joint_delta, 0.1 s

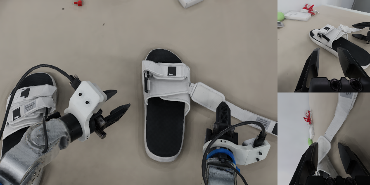R joints -9 -8 23 -14 83 -40 -37, 334 -167 32, 90 -28 -34, -35 1 -94, 41. L joints -44 55 -39 -5 -58 20 -17, 353 44 91, 55 -76 -34, -81 -59 2, 34. Camera 83 28 661, 45 -4 -89, -8 -100 0

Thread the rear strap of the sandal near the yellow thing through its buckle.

R441502473575543513529501 L500500500500500499500501
